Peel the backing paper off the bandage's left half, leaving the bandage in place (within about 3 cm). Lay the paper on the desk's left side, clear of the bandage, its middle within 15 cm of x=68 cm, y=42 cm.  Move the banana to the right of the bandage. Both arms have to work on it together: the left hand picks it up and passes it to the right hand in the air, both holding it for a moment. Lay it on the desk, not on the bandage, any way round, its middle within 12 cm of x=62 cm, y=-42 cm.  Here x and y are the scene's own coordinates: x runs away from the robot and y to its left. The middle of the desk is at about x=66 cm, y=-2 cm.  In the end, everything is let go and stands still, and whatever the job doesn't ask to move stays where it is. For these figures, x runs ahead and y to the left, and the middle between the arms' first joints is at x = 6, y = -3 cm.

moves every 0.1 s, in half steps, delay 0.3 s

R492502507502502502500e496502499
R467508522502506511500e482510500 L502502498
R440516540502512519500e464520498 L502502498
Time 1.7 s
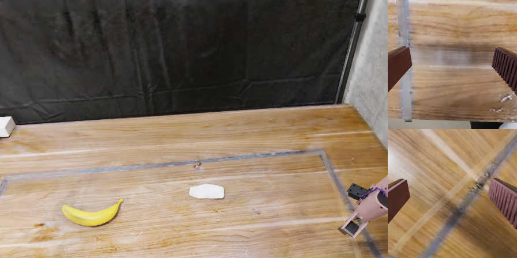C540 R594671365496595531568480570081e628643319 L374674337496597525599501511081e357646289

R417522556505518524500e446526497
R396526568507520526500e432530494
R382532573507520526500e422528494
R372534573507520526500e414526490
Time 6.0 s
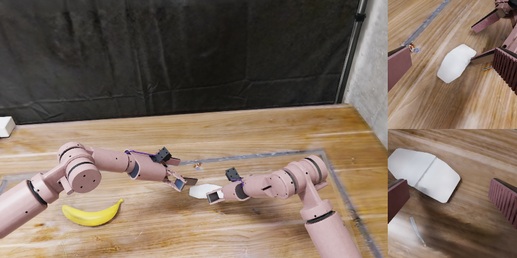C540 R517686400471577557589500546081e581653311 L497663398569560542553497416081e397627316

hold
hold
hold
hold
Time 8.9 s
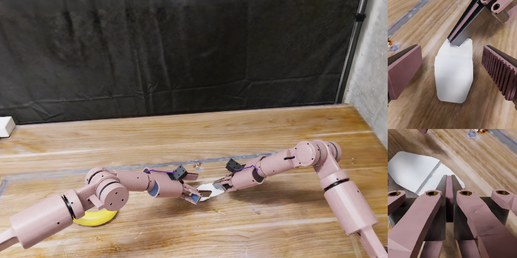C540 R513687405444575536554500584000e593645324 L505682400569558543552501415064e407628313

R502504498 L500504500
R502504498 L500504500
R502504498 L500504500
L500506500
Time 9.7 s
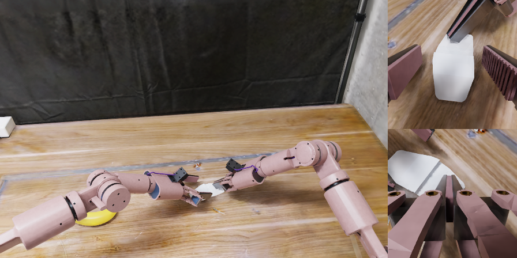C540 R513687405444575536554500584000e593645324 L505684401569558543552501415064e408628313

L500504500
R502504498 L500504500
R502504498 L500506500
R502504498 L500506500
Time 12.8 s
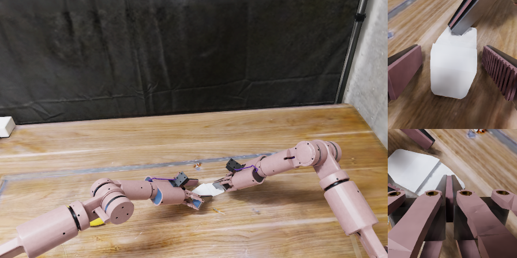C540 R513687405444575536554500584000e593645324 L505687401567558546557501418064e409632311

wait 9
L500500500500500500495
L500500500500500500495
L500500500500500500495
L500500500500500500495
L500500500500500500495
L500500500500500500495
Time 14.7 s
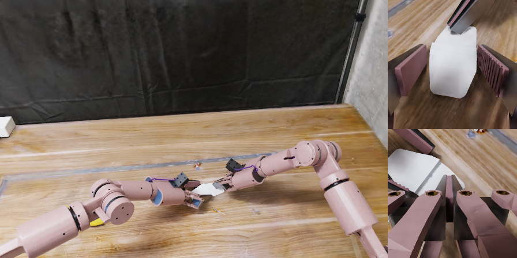C540 R513687405444575536554500584000e593645324 L505688401567558546557500417053e409632311

L500500500500500500495
L500500500500500500495
L500500500500500500508
hold
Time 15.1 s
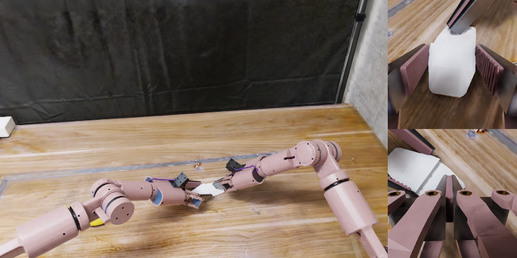C540 R513687405444575536554500584000e593645324 L505688400567558546556500417050e409632311

hold
hold
hold
hold
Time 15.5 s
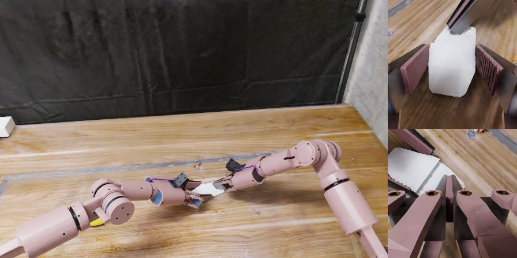C540 R513687405444575536554500584000e593645324 L506688400567558546556500417050e408632311

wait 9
L498492500
L498484500
L496480499
L494480499
L493482496
L489482494
L487480495
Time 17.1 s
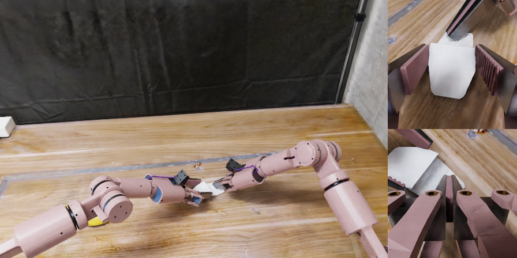C540 R513687405444575536553499585000e593645324 L505684400567558546556500417050e407632311

L487480495
L487480495
L487480495
L489478496
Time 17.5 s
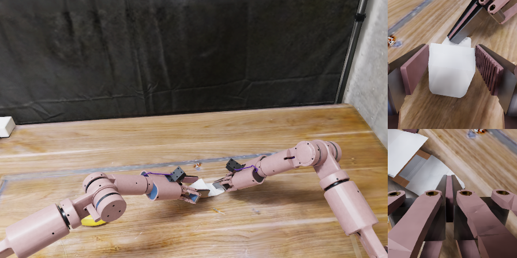C540 R513687405444575536553499585000e593645324 L503679399568558546556500417050e404634311

L491476496
L494486499
L498496500
hold
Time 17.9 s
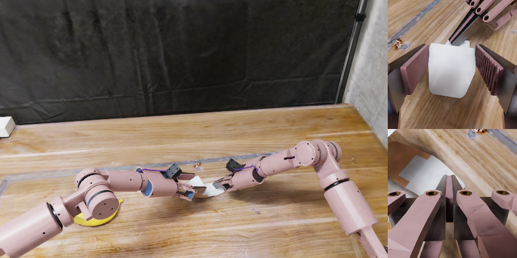C540 R513687405444575536553499584000e593645324 L501675397568558546556500417050e401634311

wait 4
L477504512498496502500e494502501
L414516537491480502500e473514492
L328528568487456503500e449532481
L245540585483438505500e429544467
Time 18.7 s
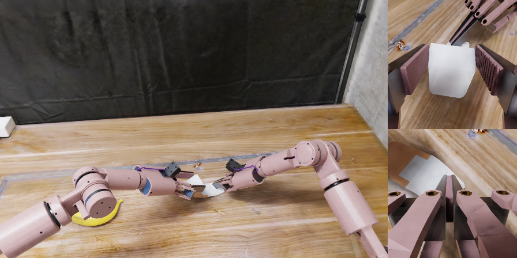C540 R513687405444575536553499584000e593645324 L499675398567559546557500418050e398635310

L177544577482424506500e419548456
L301524540491454504500e451528471
L279520519493450505500e450526467
L170514506492422509500e431534451
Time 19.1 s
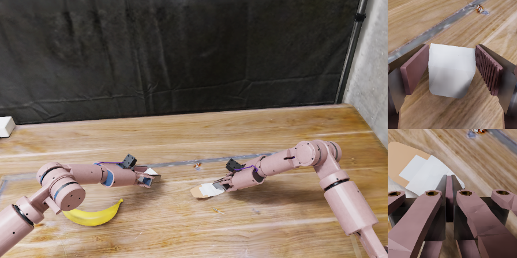C540 R513687405444575536553499584000e593645324 L447681414540567563587494451050e387641305

L286508496496450507500e456520468
L315502475497456505500e463514470
L273490460499446506500e458516465
L330492464499460506500e467512471
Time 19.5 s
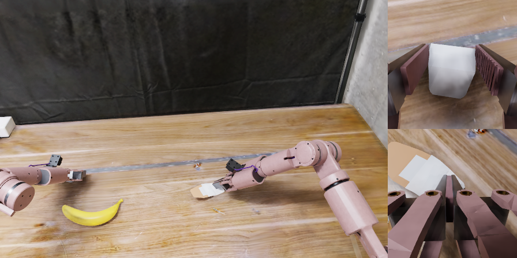C540 R513687405444575536553499584000e593645324 L398685416509571570599497489050e375647298

L438498483500484502500e488504491
L490498498
hold
hold
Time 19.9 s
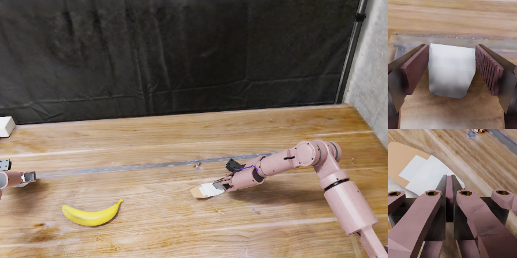C540 R513687405444575536553499584000e593645324 L367682410489571569599500516050e370649293

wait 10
R503502497498514500500 L500508500
R505502495498530500500 L498514500
R504504493500534498500 L500518498
R504504493500532498500 L500518498
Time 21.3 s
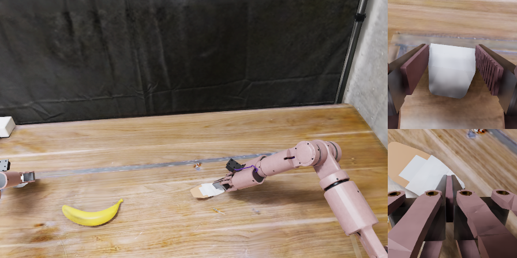C540 R514687406446575538558500582000e592646322 L366682410489571570599500516050e370650292

R502504492500532500500 L500516500
R502504492500534500500 L500518500
R498504491498532500500 L500510500500500500517
R500504492498534500500 L498504498500500500517
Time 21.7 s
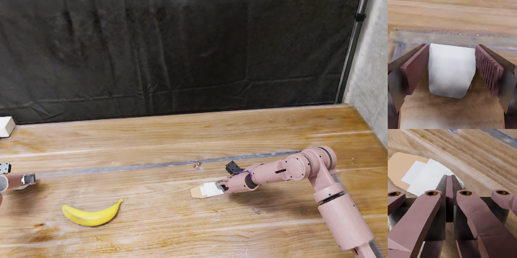C540 R515687405459575551577499563000e587650317 L366686410489571570599500516050e370650291

R500502490500532500500 L500502500500500500511
R498502489500532500500 L500500500
R495496493500518500500 L500488500
R495488495 L500478500
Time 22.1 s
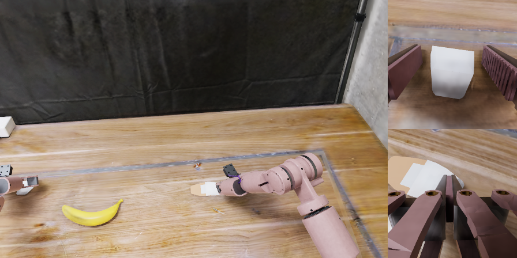C540 R516687404473575560591499541000e579652312 L366687410489571570599500516065e370651291

R500486498 L500472500
R500482500 L500472500
R500476500500500500540 L502472502
R500472500500500500540 L500472502
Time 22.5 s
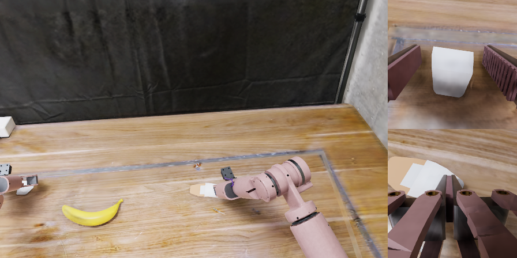C540 R516687402479576561594499534000e574651310 L366685409488571569599500517065e370650292

R500480500500500500540 L500482500
R500490502500500500540 L500494500
R500496502500500500526
R500496500500500500514
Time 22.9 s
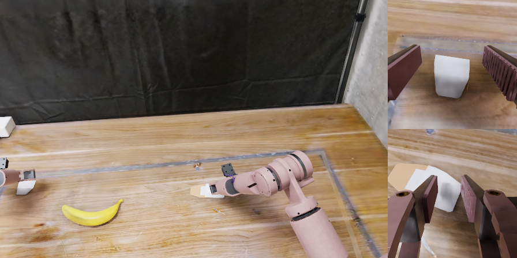C540 R516683402479577560594499533040e574650311 L366680409488571569599500517065e369649293

R500496500
R500496500
R500494500
R500494500
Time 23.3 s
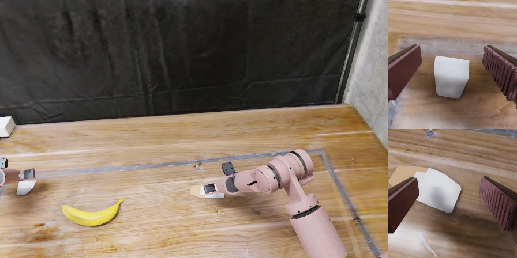C540 R516682402479577560594499533066e573649312 L366680409488571569599500517065e369649294

R502496500
R500496500
R500494500
R500494500
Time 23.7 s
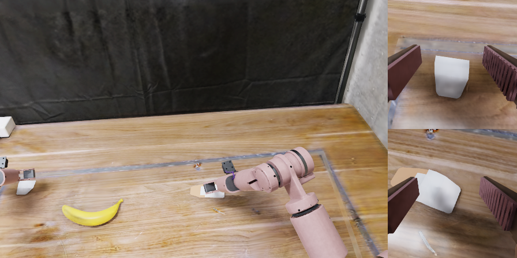C540 R516681402479577560594500533066e573649312 L366680409488571569599500517065e369649294

hold
hold
hold
hold
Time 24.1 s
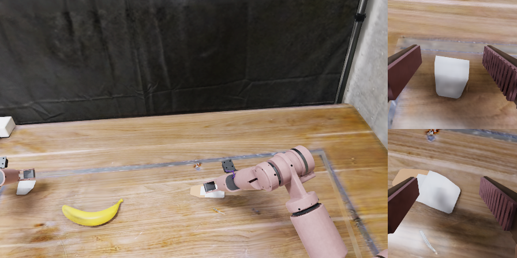C540 R516680402479577560594499533066e573649312 L366680409488571569599500517065e369648294

L500502500498498498500e501496504
L503506497494490489500e507492514
L506508491488478477500e517486524
L515510487484470468500e527478534
L528510482481464463500e535472538
L545508473475458456500e542464544
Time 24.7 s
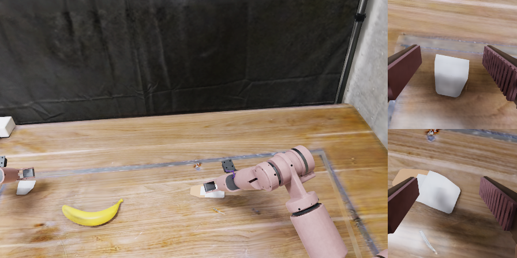C540 R516680402479577560594499533066e573649312 L366680408489575565597493525065e371646297

L563502464471456453500e545458546
L581494458469456453500e548454545
L597486449465460454500e548448543
L602478442462462457500e547446539
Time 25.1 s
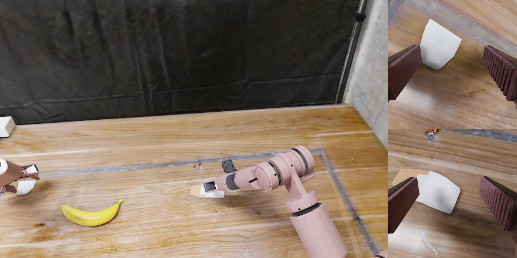C540 R516680402479577560594499533066e573649312 L374683402497588547577472557065e379640305

L605468438461468463500e546444534
L603460438462474467500e543446530
L594456440467480475500e540450523
L577458447471486482500e533460517
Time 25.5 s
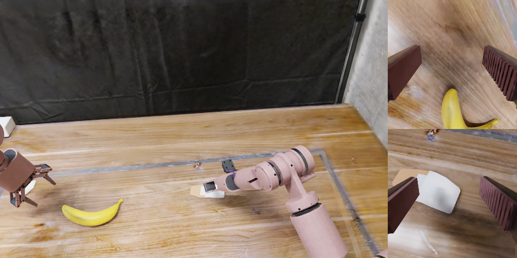C540 R516680402479577560594499533066e573649312 L396680389517596522546472584065e389629313

L555468461478490487500e522468511
L534478476487494493500e515480507
L512490490e505492503
hold
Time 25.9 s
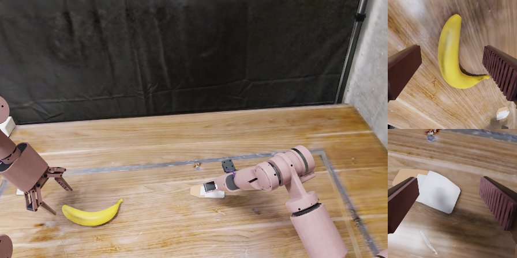C540 R516680402479577560594499533066e573649312 L412672377530595504532486594065e396621317

hold
hold
hold
L504512499500502500500
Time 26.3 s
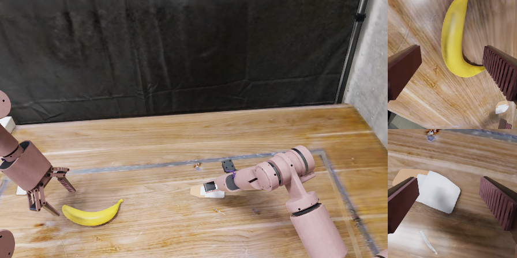C540 R516680402479577560594499533066e573649312 L414671376531595502531488594065e397620317

L508524500
L506516499
L506516499498504500500
L508524500
L502514498
L502516498500502500500
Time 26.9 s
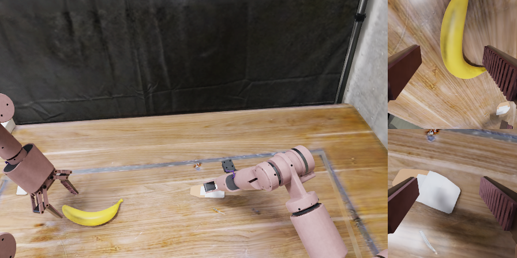C540 R516680402479577560594499533066e573649312 L415674376531595501532488594065e397621317

L508524500e489512496
L507516497e488508498
L503518497498502502500
L506522499
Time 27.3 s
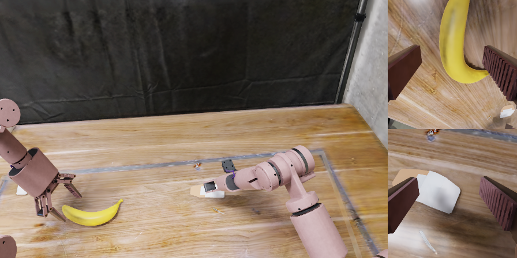C540 R516680402479577560594499533066e573649312 L418679376532595500534488593065e397622316

L506524499500502500494
L506524499500502500494
L504514499500500500495
L504512499
